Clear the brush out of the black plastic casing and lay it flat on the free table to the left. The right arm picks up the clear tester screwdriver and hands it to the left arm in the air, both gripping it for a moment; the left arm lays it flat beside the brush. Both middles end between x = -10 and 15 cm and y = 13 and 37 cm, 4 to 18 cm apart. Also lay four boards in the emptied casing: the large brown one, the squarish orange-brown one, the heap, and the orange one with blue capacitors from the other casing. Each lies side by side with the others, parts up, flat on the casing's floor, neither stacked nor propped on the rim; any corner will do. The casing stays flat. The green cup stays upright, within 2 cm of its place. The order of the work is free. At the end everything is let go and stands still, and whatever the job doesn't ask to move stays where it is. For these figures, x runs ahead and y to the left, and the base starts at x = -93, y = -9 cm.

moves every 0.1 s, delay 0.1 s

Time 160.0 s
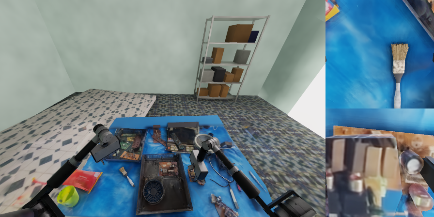C532 R553702354489599500488499599063e612644284 L414671364490599510571500570081e377639292 E500532

R500487500
R500475500
R496465500
R493458499
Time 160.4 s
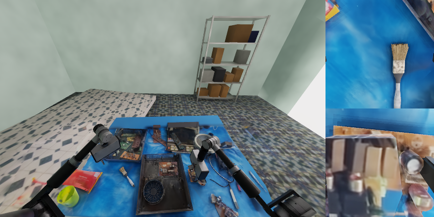C532 R553696352490599498488501599063e612644285 L414671364490599510571500570081e377639292 E500532

R486461495
R479464492
R480471493
R484479496
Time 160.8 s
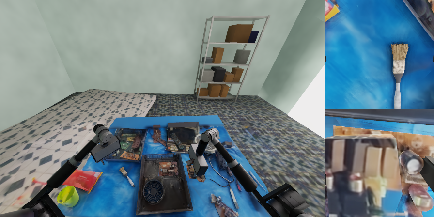C532 R547681350490599498488501599063e608641290 L414671364490599510571500570081e377639292 E500532

R492490498
R497497500
hold
hold
